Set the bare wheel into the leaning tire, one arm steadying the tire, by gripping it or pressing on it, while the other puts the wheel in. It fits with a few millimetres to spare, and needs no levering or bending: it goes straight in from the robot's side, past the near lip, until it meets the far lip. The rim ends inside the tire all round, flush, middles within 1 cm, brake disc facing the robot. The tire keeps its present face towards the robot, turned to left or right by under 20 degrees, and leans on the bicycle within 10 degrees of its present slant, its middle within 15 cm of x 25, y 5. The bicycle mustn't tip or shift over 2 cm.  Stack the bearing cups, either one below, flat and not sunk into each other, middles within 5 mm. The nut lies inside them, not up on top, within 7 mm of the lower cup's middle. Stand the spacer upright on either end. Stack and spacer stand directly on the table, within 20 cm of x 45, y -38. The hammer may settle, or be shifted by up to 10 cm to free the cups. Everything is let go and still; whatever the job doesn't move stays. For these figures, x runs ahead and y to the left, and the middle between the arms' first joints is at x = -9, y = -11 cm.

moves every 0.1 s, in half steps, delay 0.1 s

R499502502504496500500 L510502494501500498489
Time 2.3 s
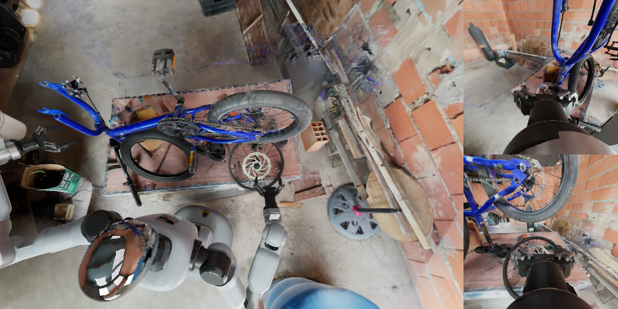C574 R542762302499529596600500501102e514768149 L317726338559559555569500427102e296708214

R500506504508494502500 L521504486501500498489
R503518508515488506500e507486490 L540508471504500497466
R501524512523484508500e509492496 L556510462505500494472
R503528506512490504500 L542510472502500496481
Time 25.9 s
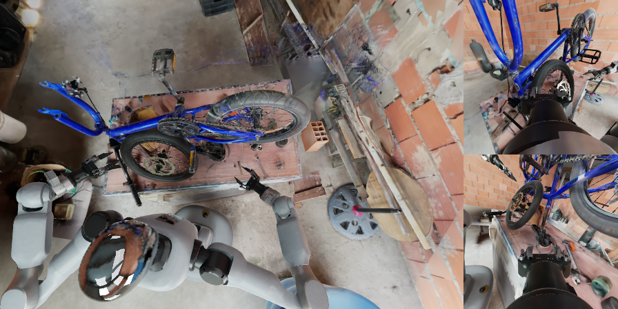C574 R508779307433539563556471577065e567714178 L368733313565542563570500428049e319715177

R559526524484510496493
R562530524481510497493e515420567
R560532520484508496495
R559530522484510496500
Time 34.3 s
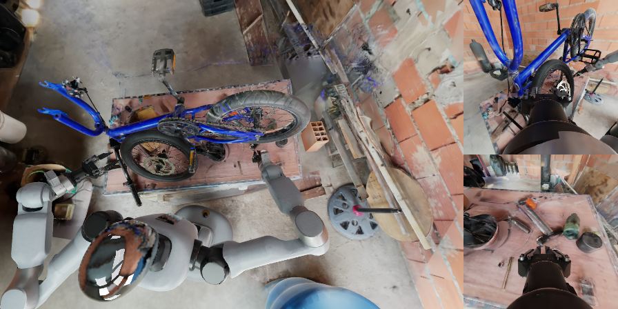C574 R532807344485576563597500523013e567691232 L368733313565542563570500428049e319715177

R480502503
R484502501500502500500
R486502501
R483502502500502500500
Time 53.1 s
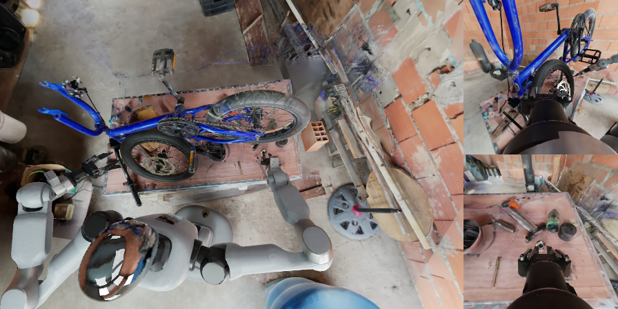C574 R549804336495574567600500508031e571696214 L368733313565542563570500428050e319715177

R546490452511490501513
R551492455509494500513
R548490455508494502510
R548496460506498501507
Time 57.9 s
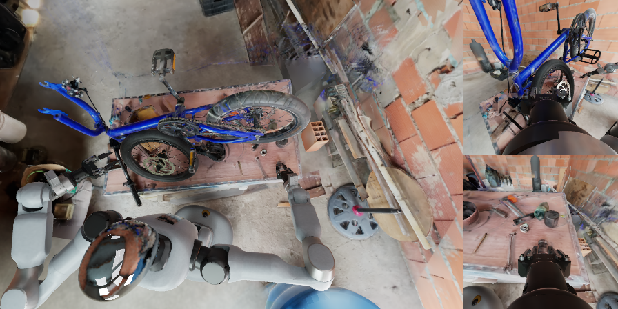C574 R568813324488568572599500516033e572701202 L368733313565542563570500428050e319715177

R499470502
R498474504
R498480504
R497490501504488488490
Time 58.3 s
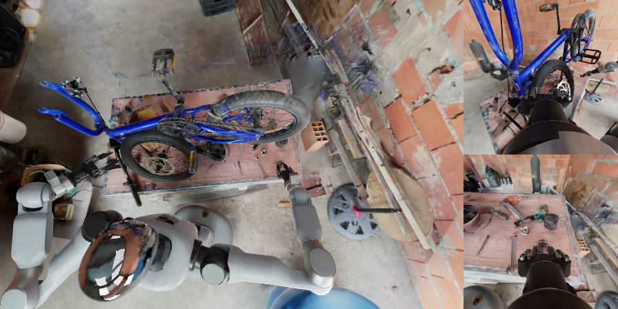C574 R568809324488568572599500516033e571701200 L368733313565542563570500428050e319715177

R499494502505476478490
R497496501507458456490
R500494504512442439490
R497494505512436434490
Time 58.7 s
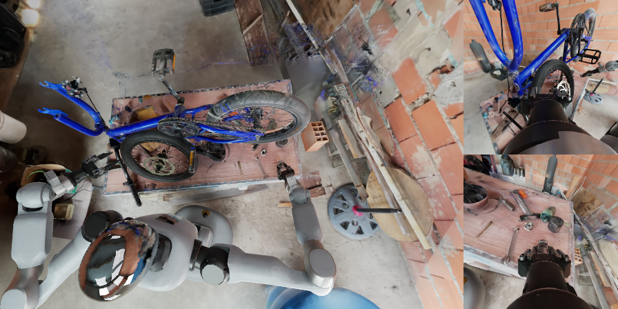C574 R568808324488568572585469543033e571699201 L368733313565542563570500428050e319715177

R498496504511436431490
R500494504514436431490
R496496503513434432490e499486511
R497498501510436433490e499486511
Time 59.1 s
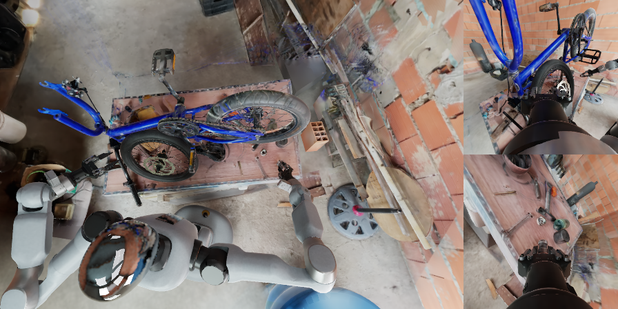C574 R568809324488568572529433568033e571695204 L368733313565542563570500428050e319715177

R498496504511436431490
R495494504511434431490
R496496503511436431490
R499496502513436432490
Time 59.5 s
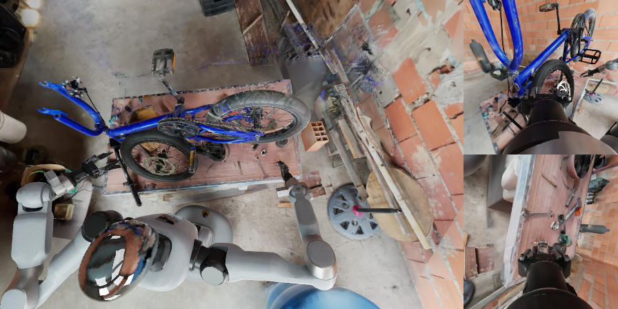C574 R568808324489568572460430559033e570691208 L368733313565542563570500428050e319715177

R496498500511434431490
R499500502511436431490
R498498504511436431490
R498498499511436431490
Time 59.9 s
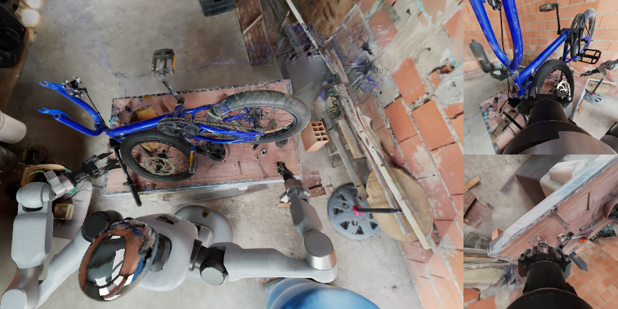C574 R568808324489567573410462521033e568685215 L368733313565542563570500428050e319715177

R498498499510436433490e484470544
R498500499506454449490e487478534
R502500501504470466490
R498506499501486485490
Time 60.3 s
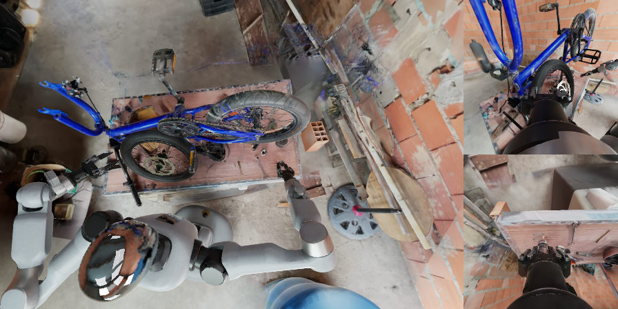C574 R568808324488568573401499485033e566681223 L368733313565542563570500428050e319715177

R503510499
R503516499
R503516504
R503514504
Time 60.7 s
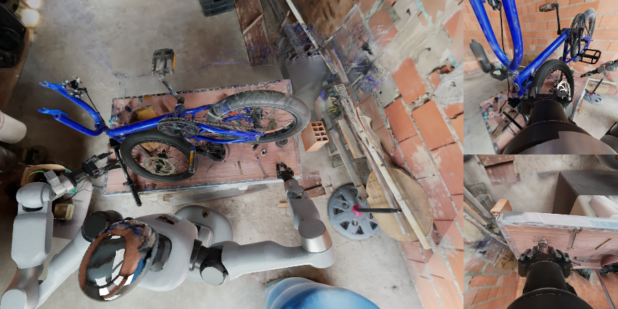C574 R568811323488568572401500484033e566681225 L368733313565542563570500428050e319715177

R503506504
R502500505
hold
R501498503501500498520
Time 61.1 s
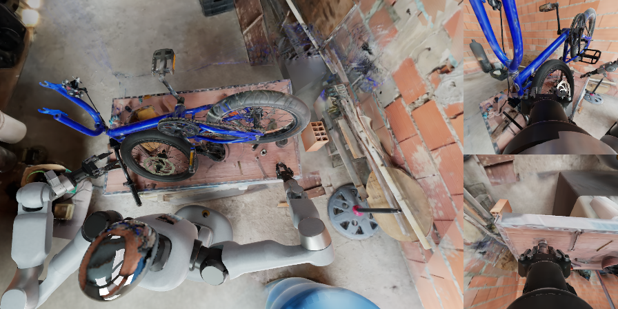C574 R568812324488568573401500484033e566682225 L368733313565542563570500428050e319715177

R501498503501500498520
R499500502500498500516
R500500500500500500505
hold
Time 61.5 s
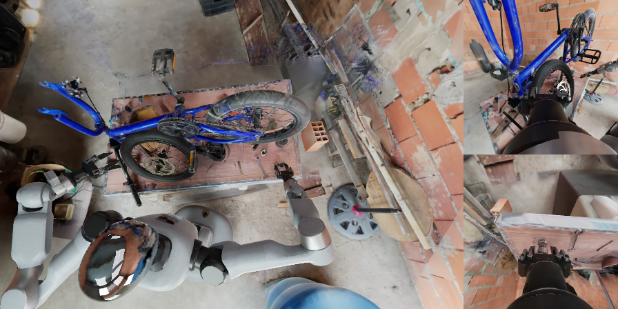C574 R568812324489568573401501484051e566682226 L368733313565542563570500428050e319715177

hold
hold
R501494494
R501490489
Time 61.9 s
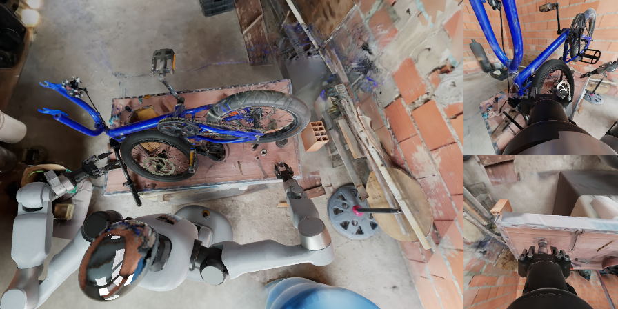C574 R568811324489568573401501484051e566681224 L368733313565542563570500428050e319715177

R503480477
R504472466
R506462458499500502512
R504456457499500502512e494468443
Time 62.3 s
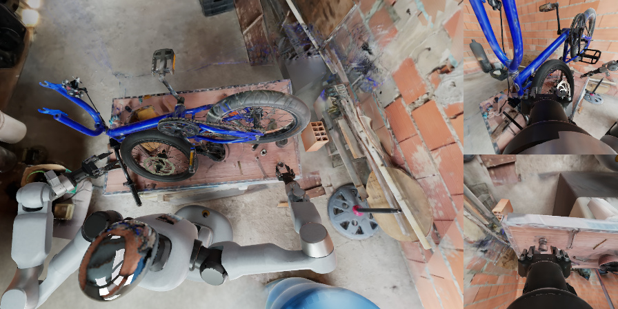C574 R569805317488568573401501484058e565677218 L368733313565542563570500428050e319715177

R506464467500500500515e493474453
R503474477502500501509
R500490487502500501505
R500498496
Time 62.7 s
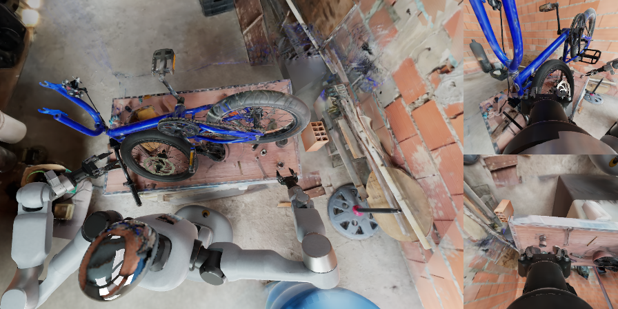C574 R570801313488567573401501484069e564673213 L368733313565542563570500428050e319715177

hold
hold
hold
hold
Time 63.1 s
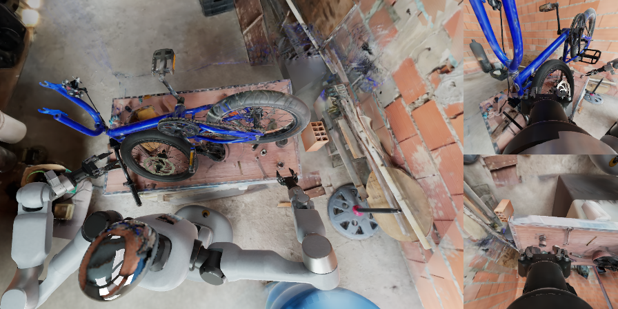C574 R570801313488567573401501484069e564673212 L368733313565542563570500428050e319715177

hold
hold
hold
hold
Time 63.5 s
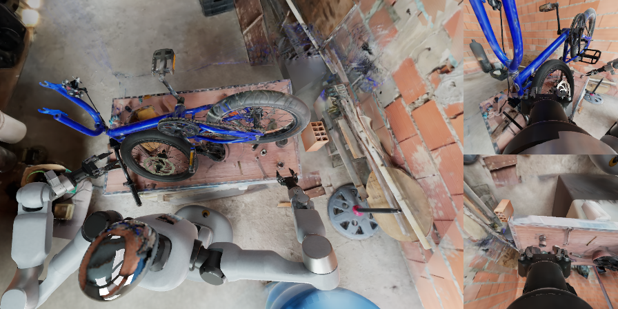C574 R570801313488567573401501484069e564673212 L368733313565542563570500428050e319715177

hold
hold
hold
hold
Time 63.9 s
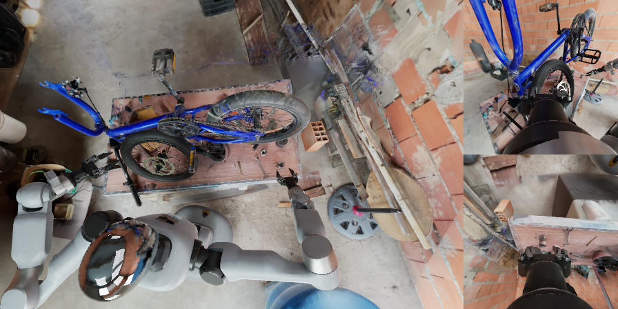C574 R570801313488567573401501484069e564673212 L368733313565542563570500428050e319715177

done
